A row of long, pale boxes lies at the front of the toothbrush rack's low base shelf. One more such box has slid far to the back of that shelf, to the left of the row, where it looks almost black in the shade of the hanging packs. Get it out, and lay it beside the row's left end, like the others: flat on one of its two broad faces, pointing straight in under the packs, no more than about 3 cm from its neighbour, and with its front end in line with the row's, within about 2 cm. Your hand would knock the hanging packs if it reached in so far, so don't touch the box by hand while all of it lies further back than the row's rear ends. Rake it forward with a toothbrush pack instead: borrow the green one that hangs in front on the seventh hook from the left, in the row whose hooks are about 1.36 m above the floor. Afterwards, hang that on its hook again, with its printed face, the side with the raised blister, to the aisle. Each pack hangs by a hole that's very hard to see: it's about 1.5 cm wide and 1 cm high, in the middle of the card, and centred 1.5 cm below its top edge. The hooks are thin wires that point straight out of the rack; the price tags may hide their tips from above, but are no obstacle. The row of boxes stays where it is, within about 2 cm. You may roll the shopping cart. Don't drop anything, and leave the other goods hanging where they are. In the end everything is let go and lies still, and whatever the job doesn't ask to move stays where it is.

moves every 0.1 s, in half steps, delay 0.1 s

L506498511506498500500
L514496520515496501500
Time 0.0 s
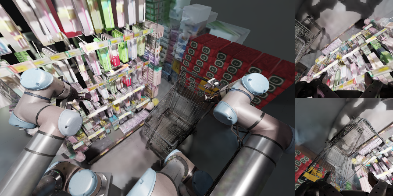C549 R592636361500588547400499502087 L409636363498588547400499497088

L533492549533490504500
L549486572548486508500
L565482593563482509500
L575478608574478509500
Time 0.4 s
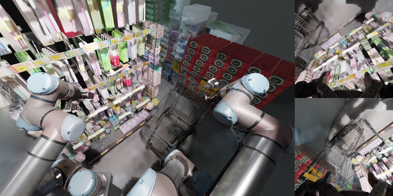C549 R592636361500588547400499502087 L413636369493580559400497493088

L582476617579476511500
L585474620582476510500
L584474622581476512500
L582476623579474513500
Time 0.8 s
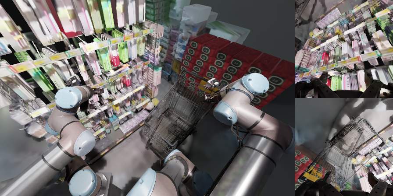C549 R592636361500588547400499502087 L422633384483556581402496482088

L572478620574474513500
L565480615567472515500
L556484616562472517500
L552486616557470518500
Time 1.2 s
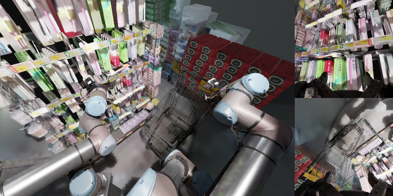C549 R592636361500588547400499502087 L432629400471528592404497471088

L548490621555468519495
L546490627554466521495
L539494622550466519493
L536500619547466518490
